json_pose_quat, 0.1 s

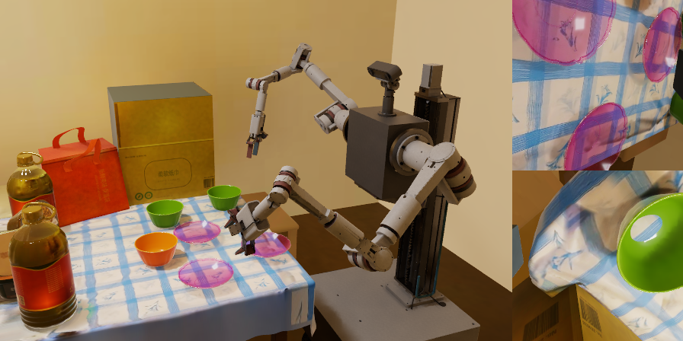R 420 -469 208, 20 6 -98, 58 79 17, 78. L 725 254 207, 19 -69 -70, 16 -68 71, 78. Base. Camera 1087 1512 905, -31 -89 -34, -94 33 0
{"right": {"position": [0.420, -0.469, 0.208], "rotation": [0.086, 0.315, 0.943, 0.062], "gripper": 0.078}, "left": {"position": [0.725, 0.254, 0.207], "rotation": [0.382, 0.916, 0.112, 0.056], "gripper": 0.078}, "base": [0.000, 0.000, 0.000]}

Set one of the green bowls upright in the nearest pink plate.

{"right": {"position": [0.462, -0.474, 0.168], "rotation": [0.103, 0.386, 0.913, 0.078]}}
